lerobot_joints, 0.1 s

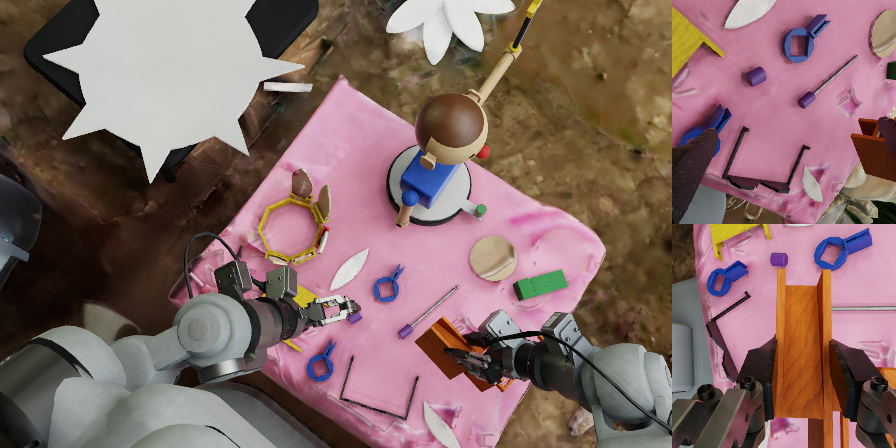R joints -19 37 -34 97 26 -38 -61, 355 -82 158, -18 56 -81, 95 -11 -28, 32. L joints 96 -69 -14 -138 -97 9 -67, 267 94 158, 43 -30 -85, 70 -49 53, 96. Camera 158 -1 1275, 20 16 -97, 64 -77 0
{"right_j1.pos": -19.2, "right_j2.pos": 37.2, "right_j3.pos": -34.2, "right_j4.pos": 97.0, "right_j5.pos": 26.4, "right_j6.pos": -37.5, "right_j7.pos": -61.5, "right_grip.pos": 32, "left_j1.pos": 95.5, "left_j2.pos": -69.3, "left_j3.pos": -14.5, "left_j4.pos": -138.5, "left_j5.pos": -97.3, "left_j6.pos": 8.9, "left_j7.pos": -66.6, "left_grip.pos": 95}

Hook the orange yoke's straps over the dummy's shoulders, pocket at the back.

{"right_j1.pos": -19.6, "right_j2.pos": 37.4, "right_j3.pos": -33.5, "right_j4.pos": 97.2, "right_j5.pos": 29.2, "right_j6.pos": -41.1, "right_j7.pos": -59.6, "right_grip.pos": 0, "left_j1.pos": 91.8, "left_j2.pos": -69.8, "left_j3.pos": -13.2, "left_j4.pos": -137.6, "left_j5.pos": -99.3, "left_j6.pos": 10.8, "left_j7.pos": -67.4, "left_grip.pos": 96}
